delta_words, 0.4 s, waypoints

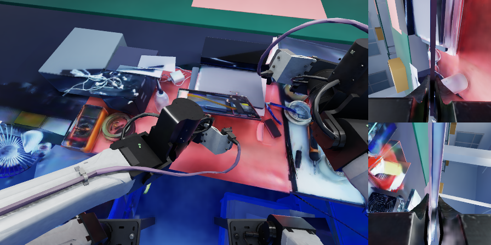R 348 277 291, 40 26 88, 11 -97 24, 8. L 21 401 261, 48 48 74, -12 87 -48, 7. Camera 558, 0 88 47, 100 0 0

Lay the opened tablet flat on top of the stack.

R down 1 away 1 tipaway 0 close 8 L right 50 up 10 away 80 tipaway 5 cw 9 tipright 5 close 7
